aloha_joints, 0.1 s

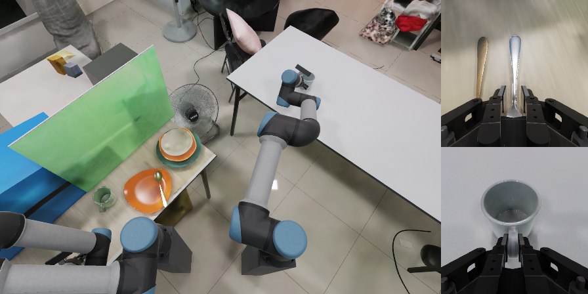R joints -198 -5 32 -160 -109 20, 970 -498 69, 50 -50 -70, -71 -71 0, 12. L joints -87 -35 148 -221 -115 53, -54 603 23, 40 30 -87, 60 -80 0, 22. Camera -143 -17 1229, 49 1 -87, 3 -100 1
[-1.512, -0.615, 2.591, -3.853, -1.999, 0.917, 0.26, -3.448, -0.080, 0.566, -2.787, -1.907, 0.354, 0.15]

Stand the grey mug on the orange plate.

[-1.512, -0.681, 2.610, -3.807, -1.999, 0.917, 0.26, -3.448, -0.133, 0.624, -2.789, -1.907, 0.354, 0.00]
